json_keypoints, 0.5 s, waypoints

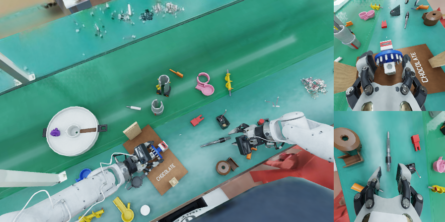R 247 -325 56, 29 61 -73, 96 -14 26, 42. L 337 -6 53, 12 -93 -36, -99 -10 -10, 74. Camera 216 4 910, 29 -14 -95, -44 -90 0
{"right": {"points": [212.1, -398.7, 143.6, 217.2, -320.5, 47.5, 276.5, -329.4, 63.5]}, "left": {"points": [322.2, 104.9, 95.7, 290.8, -10.6, 48.2, 383.5, -1.7, 57.5]}}

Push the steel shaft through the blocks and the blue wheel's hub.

{"right": {"points": [215.2, -392.3, 135.6, 220.9, -314.0, 39.8, 279.6, -322.9, 55.7]}, "left": {"points": [322.4, 105.0, 95.7, 311.1, -8.6, 50.2, 363.5, -3.6, 55.4]}}
